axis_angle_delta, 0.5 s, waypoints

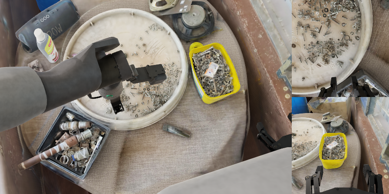R 212 -267 222, 95 1 -31, 1 -100 0, 72. L 402 80 116, 8 1 -100, -99 -11 -8, 27. Camera 124 73 915, 32 -9 -94, -28 -96 0

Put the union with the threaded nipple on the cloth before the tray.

right position: 0.0 0.0 0.0; rotation: -0.50 0.00 0.87 0.1
left position: -0.8 11.3 -1.7; rotation: 0.67 0.16 -0.73 18.8; gripper: 2.7
